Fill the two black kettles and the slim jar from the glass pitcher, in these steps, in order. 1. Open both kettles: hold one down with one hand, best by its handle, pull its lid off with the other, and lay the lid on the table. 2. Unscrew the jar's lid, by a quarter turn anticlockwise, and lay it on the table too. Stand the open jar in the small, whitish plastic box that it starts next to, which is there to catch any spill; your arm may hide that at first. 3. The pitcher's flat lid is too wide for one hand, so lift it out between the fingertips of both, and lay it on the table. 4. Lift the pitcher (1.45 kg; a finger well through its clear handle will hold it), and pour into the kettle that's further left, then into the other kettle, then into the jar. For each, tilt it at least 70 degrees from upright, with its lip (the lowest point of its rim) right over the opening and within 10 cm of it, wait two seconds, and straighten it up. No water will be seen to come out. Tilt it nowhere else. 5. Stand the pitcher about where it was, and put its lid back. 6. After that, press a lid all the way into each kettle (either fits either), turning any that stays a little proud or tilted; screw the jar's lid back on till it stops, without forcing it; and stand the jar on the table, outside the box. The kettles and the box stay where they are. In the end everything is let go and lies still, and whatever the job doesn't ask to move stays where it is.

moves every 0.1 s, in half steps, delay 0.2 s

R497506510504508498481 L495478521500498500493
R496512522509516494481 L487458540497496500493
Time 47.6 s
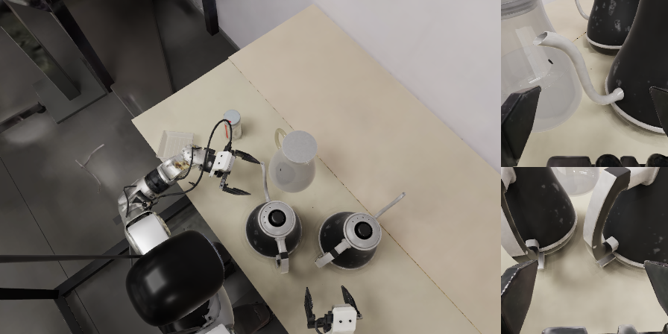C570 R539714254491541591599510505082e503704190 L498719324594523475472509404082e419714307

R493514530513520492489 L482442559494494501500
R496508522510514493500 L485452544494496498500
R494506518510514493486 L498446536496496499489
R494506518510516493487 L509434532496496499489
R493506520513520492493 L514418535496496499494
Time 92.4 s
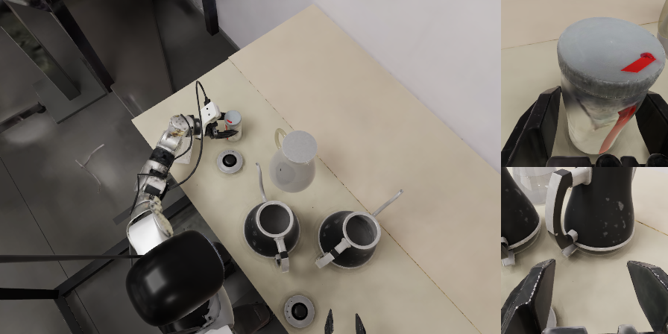C570 R547710241511531594599503487055e498699184 L483734373588539527531496405050e429711316

R464470573 L504434458515520484490
R471478556500496500500 L508438469514516485490
R467482555 L507442460512516487490
R466482559502496501500 L507446443510518487490
R456478569503494502500 L507444430511522486490
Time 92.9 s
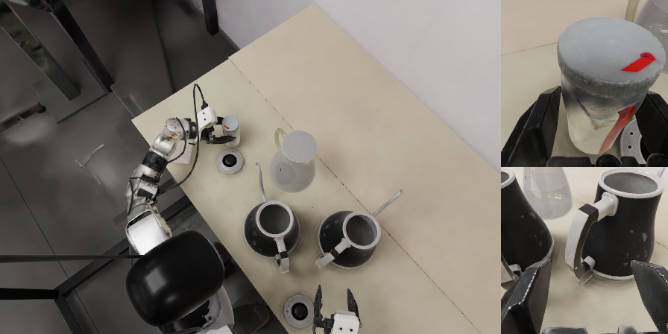C570 R542705254510532594599502489061e501697184 L482729365591537520523497403050e423711313

R466486552502496504500 L509448447510518487490
R462490549502494504507 L509452447510514490490
R457488555503494502507 L508458439508514493490
R448484564505492504500 L506460428506514495490
R459492549502494504500 L506462448506510495490
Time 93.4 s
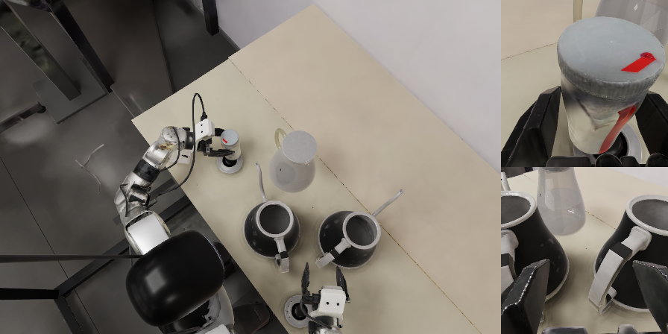C570 R534700267507530595600501492065e506697188 L483725351594534509510498401050e417712308

R457496545501494506500 L508466446506508495490
R450496550502492504500 L505468439505508496490
R439492559505490504500 L505470426504510498490
R452500544501492506500 L505470446504508498490
R450504540498490506500 L505472446505506496490
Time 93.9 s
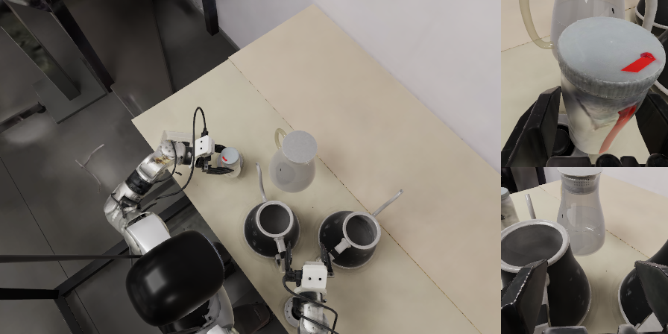C570 R525696279502526597600501498067e513698194 L483722336593536501503497400050e411712302

R447504545498490503500 L504474438505504496490
R434500556499488502500 L501474424505506496490
R449506542496490502500 L504474444507506498490
R449510539493490502500 L503478472505504496490
R443510543493488502500 L502484494505500496490
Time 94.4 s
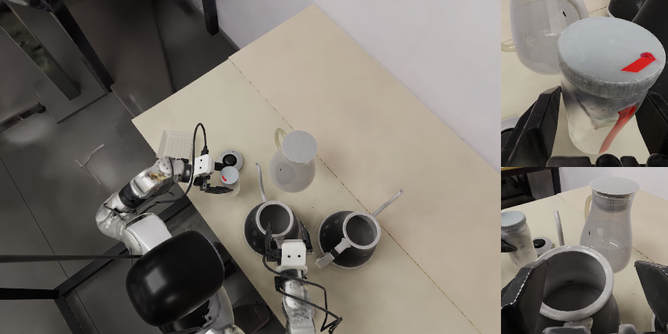C570 R513694289494524597600502505067e520700206 L483720322593538497498496400050e408712296

R432506552493486502500 L500488503
R451510539492490501500 L502488504
R451512539488492499500 L502488504
R448512544488490499500 L502488504
R436508550488486499500 L503490502
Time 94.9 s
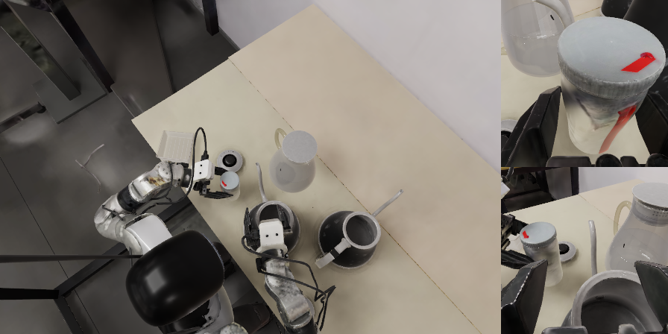C570 R501694299486527595599503514067e524701221 L483719319592538497498497400050e407712295

R454512538490490497500 L502492501e492488504
R461510533488492496500 L502496501e491486506
R465508531491494496500
R463506530491494496500
R472506524492494497500
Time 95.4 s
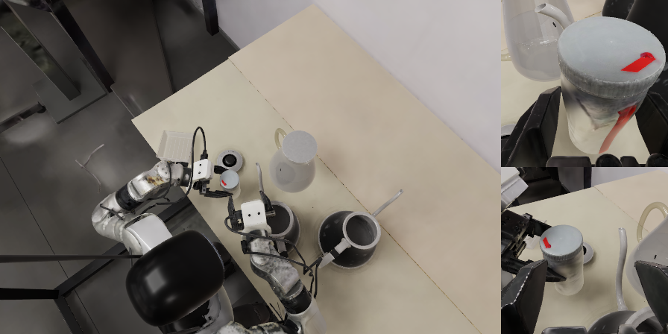C570 R490695307479534592598504521067e524700235 L484717320593536498498499400050e406710296

R476504519492494497500
R480502517495496496500
R479500515497496498500
R482498514498496496500 Le490486503
R482498514498496496500 Le490486503
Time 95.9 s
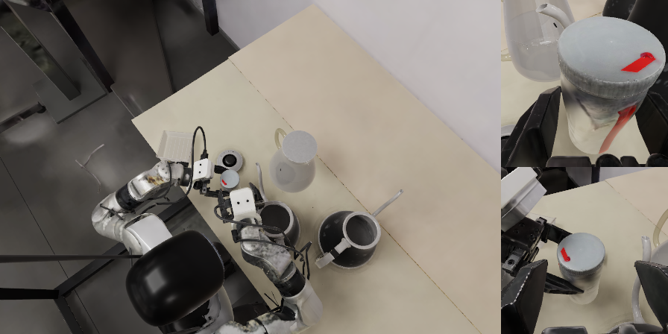C570 R485696312476539589597504524067e523697243 L484717320593536497498499400050e406710296

R482498514498494496500
R486498509
R490496507e490504517
R492496504e490506513
R495494504
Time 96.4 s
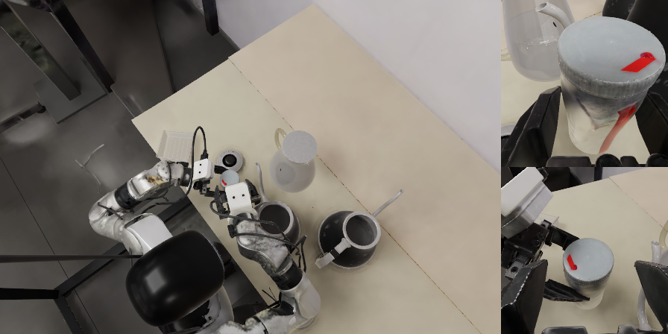C570 R483697314475541588597504526067e522696246 L484717320593536497498499400050e405709296

R501494506
R498494506
R496494505
R499496502
R499498502
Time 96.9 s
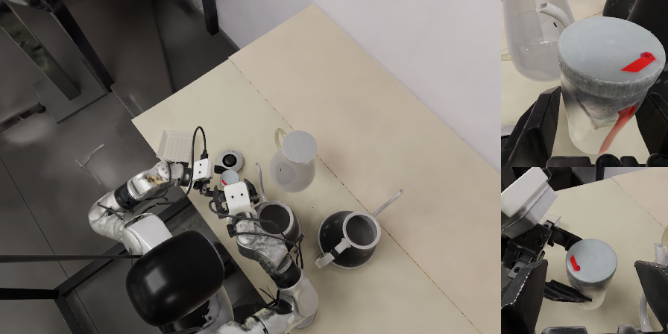C570 R482697314474541587596503527067e521697247 L484717320593536497498499400050e405709296

hold
hold
hold
hold
R498508509
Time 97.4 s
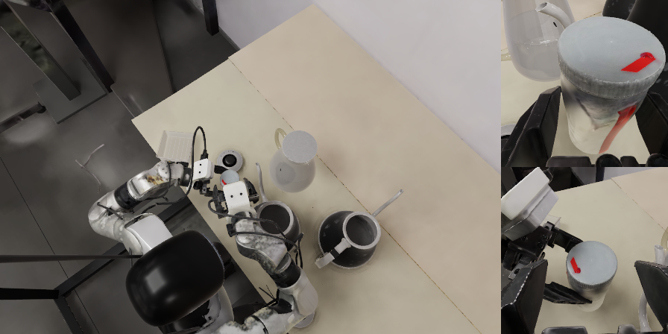C570 R482696314474541588596503527067e520697248 L484717320593536497498499400050e405709296

R497516518
R497522520
R499520519
R498516516
R498510509
R500512507
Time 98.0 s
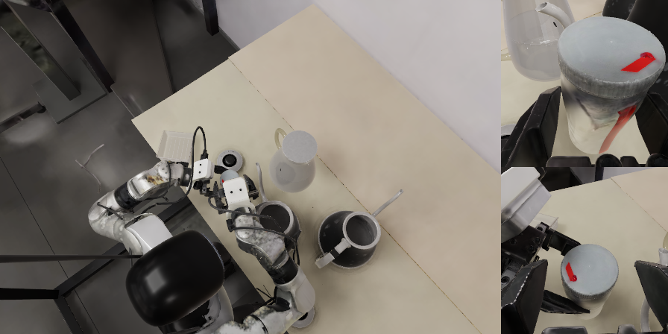C570 R482699318475541588596502527067e519698249 L484717320593536497498499400050e405709296

R498514506
R497518508
R495516506
R496510505
R499504502
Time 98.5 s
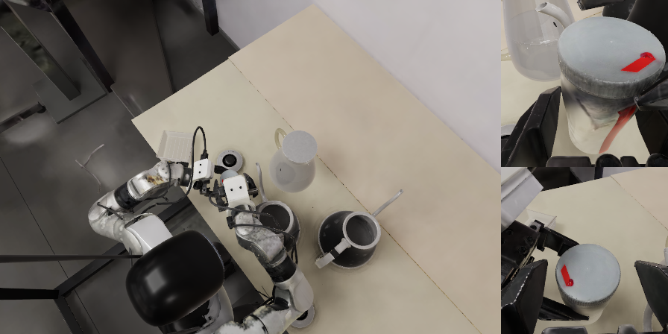C570 R482702320475541588596502526067e519699249 L484717320593536497498499400050e405709296

R497502500499500502460
R497502498499500502460
R498502499499500502460
R500500500500500500460
R500500500500500500460
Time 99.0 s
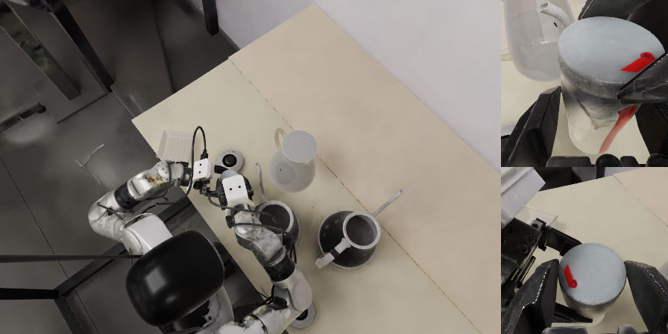C570 R481703320474541587596502527050e518700249 L484717320593536498498499400050e405709296

R500500500500500500460
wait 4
R498500499500484500490 L498500499500510500490
R497498498500470500490 L500500497500520500490
R496498499502458501490 L500500500500526500490
R497498500502456501490 L500500500501526498490
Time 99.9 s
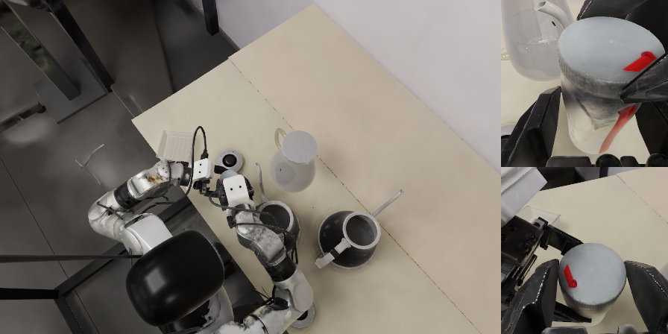C570 R481703320470542586595503532050e519699249 L484718320593537494495498400050e405708297

R496498499500454500490 L498500499501526498490
R496498499501454498490 L498498499501526498490
R496498499502454501490 L500498500501526498490
R497498498502456501490 L500500500501528498490
R497498498500454500490 L498500499503528500490
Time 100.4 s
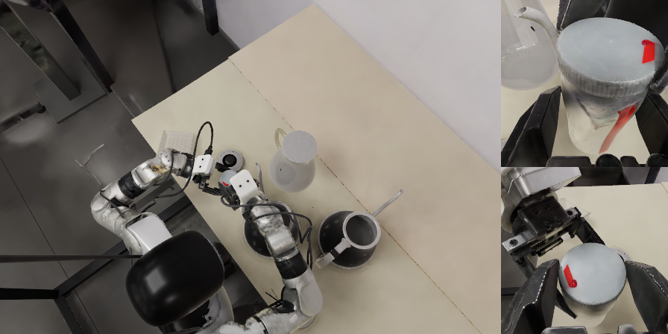C570 R480703319443541571579504561050e522693248 L484717319590536476475497403050e407706302

R495496496501454498490 L498500499503528500490
R500496497503454500490 L497500500503526500490
R498496496503454500490 L498500499501526498490
R500496497503454500490 L498500499500526500490
R500496497501454498490 L498500499502528501490
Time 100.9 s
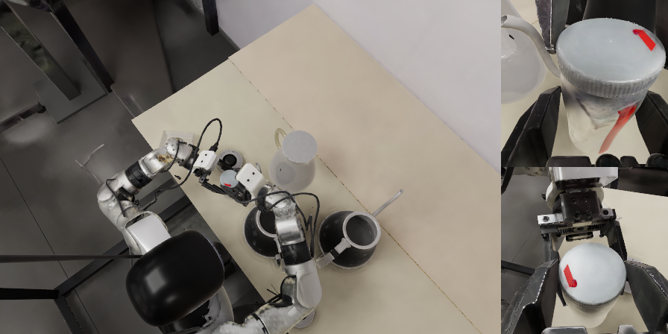C570 R480702319423541549555504583050e521689252 L484717318583536458456498410050e410705308

R500496497500470500490 L497502500502518501490
R501496498502486501490 L499502502503508500490
R498484496
R500474497 Le495484506
R498472499 L502496501e495482506
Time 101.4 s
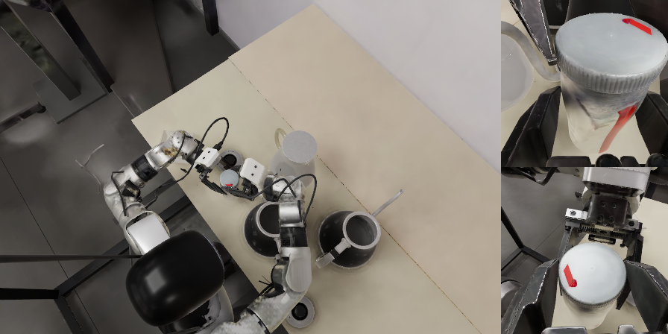C570 R480702319413540530534504594050e516687258 L484718318577536447444497417050e414704311

R504476495 L502494501
R508484493 L503494502
R512484491 L502496504
R512484491
R513484492
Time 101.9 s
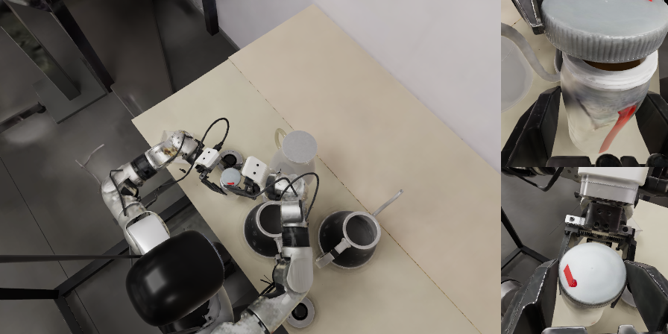C570 R481699318413540530534503594050e517685258 L484718318576536446443498418050e413703312

R513484492
R508486496
R502490497 Le495488504
R501492498 Le495488504
R498492499
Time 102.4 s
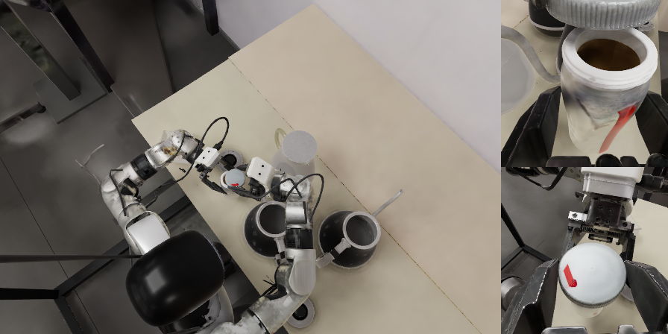C570 R484697317413540530534504594050e518684257 L484717318577536447443499418050e413702312

R498492499
R498492499
R497494498
R498496499
hold
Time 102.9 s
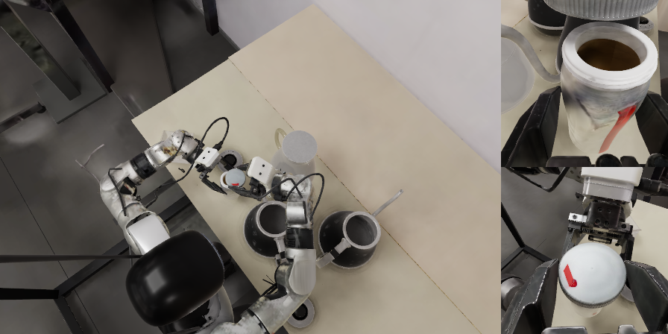C570 R484697317413540530534503594050e518684257 L484717318577536447443498418050e412701312

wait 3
R523496479502508504490 L480498520500490500490
R546492462504516508490 L460494540500480500490
R555490449504520511490 L448486556501472498490
R526490465503512510490 L467482541502480497490
R526490465503512510490 L466484539502480497490
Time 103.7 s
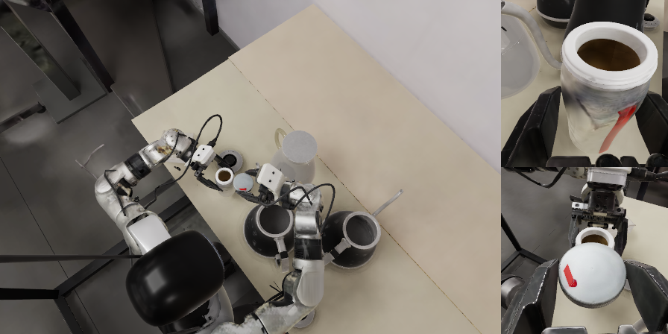C570 R490696313414537536540504592050e522685251 L479718322580537452450497414050e410700311

R540490460504518511490 L459486545502478497490
R556490447506522512490 L448486554502472497490
R531490465507514508490 L467486538502480497490e484484488
R529490464507514508490 L467488535502480497490e484482488
R539492457507518508490 L464488538502478497490
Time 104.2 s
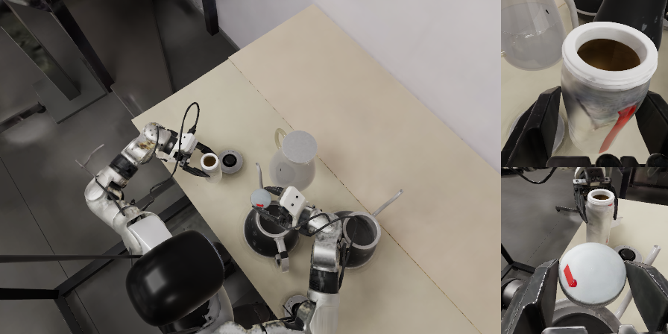C570 R501694303418530548552505585050e528688236 L470716331587537467465497406050e405698307

R554494443507524508490 L456486549504470495490
R532492464506516505490 L469488535502478497490
R532492464506516505490 L469490532502478497490
R541496455506522505490 L465492534501476498490
R556502442505528506490 L457492541501470498490
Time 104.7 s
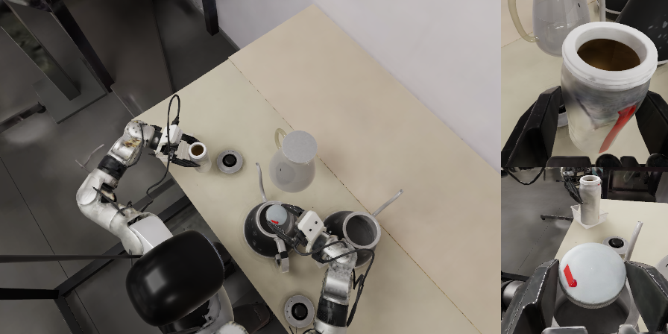C570 R509694293424525560563506577050e529689222 L462715339591536481480499402050e402696304

R533496462508518503490 L470492530501480498490
R532498464508518503490 L473494527501478498490e488488489
R539504454506522502490 L469496529500474500490e486488485
R553510442504530501490 L466496532501470498490
R550510442506530499490e468500442 L468492533504470498490
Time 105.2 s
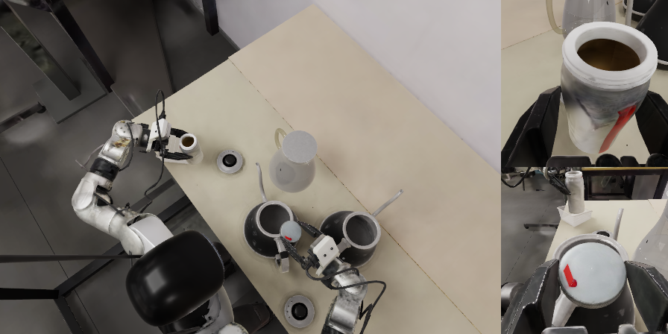C570 R518695283434521572575506566050e526689209 L455714345593536497497499400050e400695301

R548514441506530499490e466500445 L463498533501468498490
R546514444504530498490 L466498529500468500490
R549516444501530496490 L471500526500468500490
R550522442501532496490 L472502524500468500490
R548526446501532496490 L473502523500470500490
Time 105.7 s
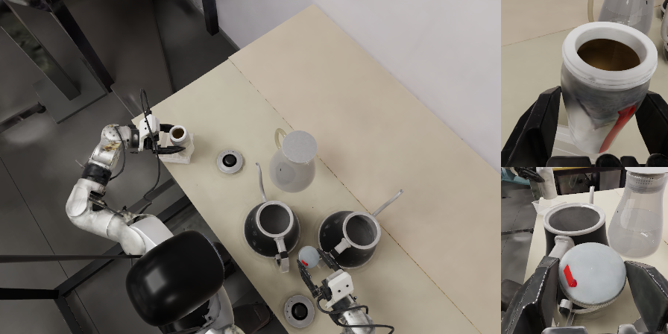C570 R528700269452520585587507548050e519688197 L449714352592536518520499402050e398695297

R546532447499532494490 L475502521500470500490
R548538446498532493490 L475502521502468501490
R544538448495530494490 L476504519502470501490
R542544447492532494490 L477506518499470502490
R539550447491532496490 L477506518499468502490
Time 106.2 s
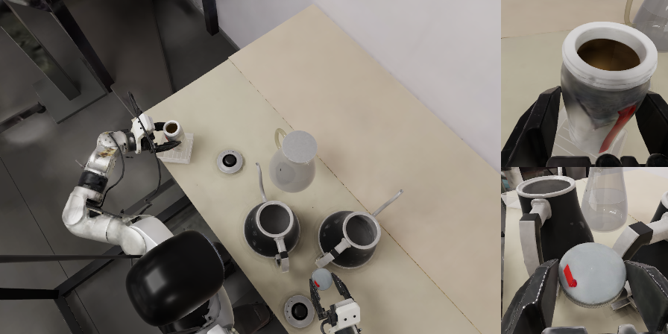C570 R537707258472522593596507527050e513686190 L443715357585535539542499409050e397696293

R538554449491530496490 L476506515499470502490
R537560450489530494490 L482516511500478500490
R534570448485530496490 L485524506502484501490
R529576447482530497490 L489532504500488503490
R526580447481528499490 L490540503499494504490
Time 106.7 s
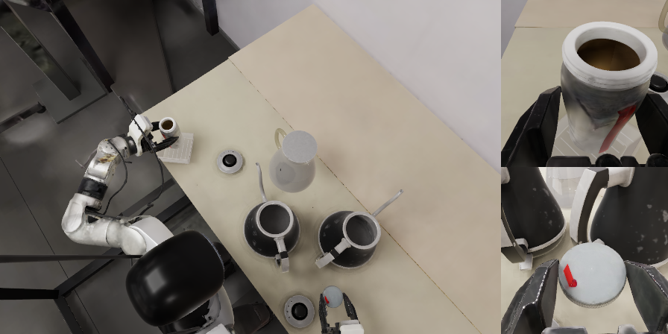C570 R544717249493526596600506505050e510688187 L440717360576535555559498419050e396698289

R524580451481526499490 L493544500
R520576453483524500490 L491546498
R514562461483518500490e486528499 L492538497
R509554467486514499490 L492538497
R506548472487510500490 L492538497
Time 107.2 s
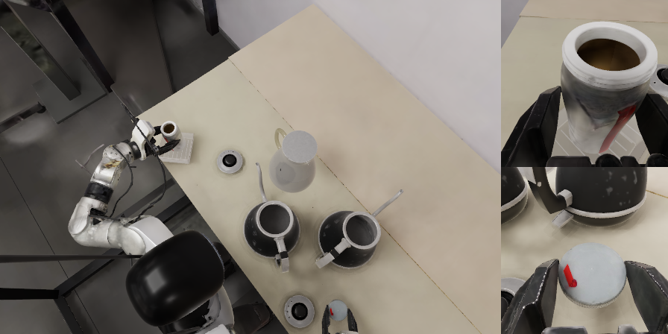C570 R550732241512534593599505485050e507694187 L439725361574534558562497422050e398702289

R505544474489508502490 L494538495
R502538477489506502490 L494534495
R497534478489504502490 L494528495
R494532481492502501490 L495518496
R495530484493502502490 L496510495
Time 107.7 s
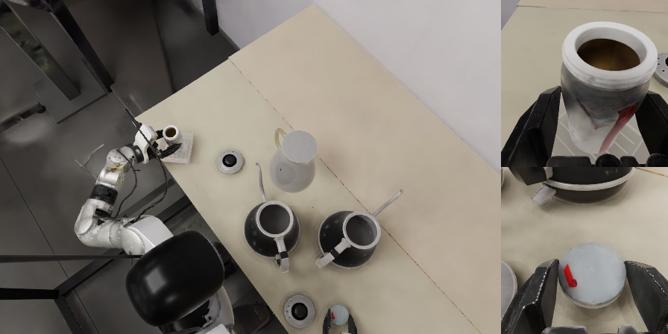C570 R552739239518537591598504479050e506700189 L439731361574534558562497422050e400705289

R495530484493502502490 L496506495
R493532482492500501490 L496504495
R492528484492500501490 L496506495
R492522484492500501490 L496504495
R490518483493500502490 L498504496
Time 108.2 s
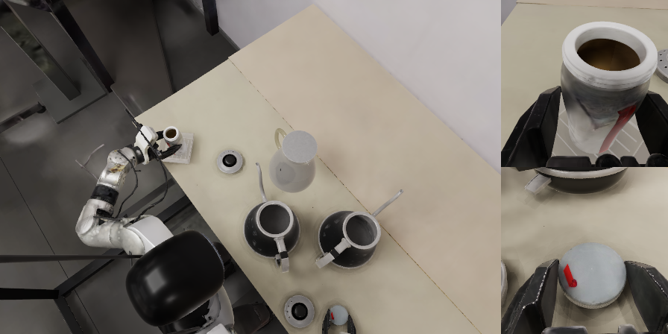C570 R553742239520537591597503477050e506702190 L439733361574535558562497422050e400706289

R492516484493500502490
R491516486493500502490
R491514486493500502490
R494510488
R496506492
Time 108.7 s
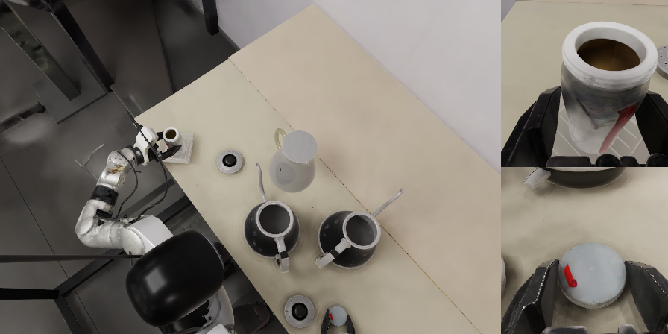C570 R552744238520538590597503477050e506703190 L439733360574536558562498422050e400706288

R499504494
R498504496
R500504497
hold
R500502497499500502523 L499500502500500500526
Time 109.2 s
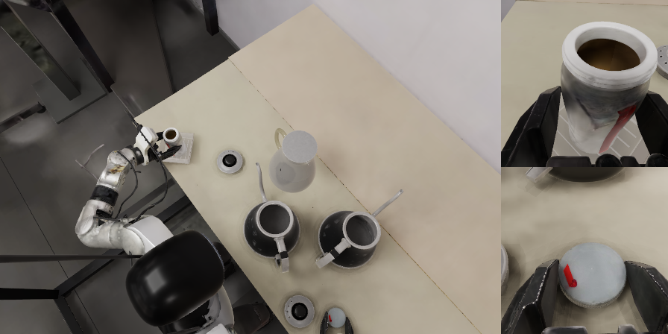C570 R551744237519540590597503478050e506703190 L438733360574536558562498422050e400706288

R498502499499500502523 L500500500500500500526
R500502500500500500518 L499500502500500500522
hold
hold
hold
